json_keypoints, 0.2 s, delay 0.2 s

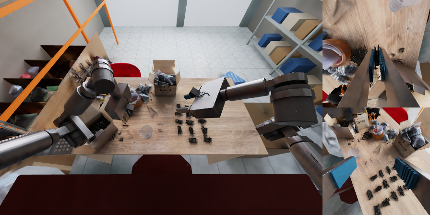R 333 -95 244, 33 58 -74, 86 -50 0, 73. L 349 186 117, 0 0 -100, -98 18 0, 9. Base. Head 0 57. Camera 63 1 634, 54 0 -84, 0 -100 0
{"right": {"points": [293.1, -164.3, 333.2, 293.1, -71.2, 244.4, 373.4, -118.0, 244.0]}, "left": {"points": [349.6, 185.3, 237.3, 335.0, 188.2, 117.4, 363.4, 183.0, 117.3]}, "base": [0.0, 0.0, 0.000], "head": [0.000, 1.000]}

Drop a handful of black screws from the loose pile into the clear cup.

{"right": {"points": [293.2, -164.3, 333.3, 292.6, -70.9, 244.4, 373.8, -118.2, 243.9]}, "left": {"points": [326.8, 154.4, 233.9, 317.6, 146.1, 114.2, 337.3, 142.9, 114.5]}, "head": [0.000, 0.998]}
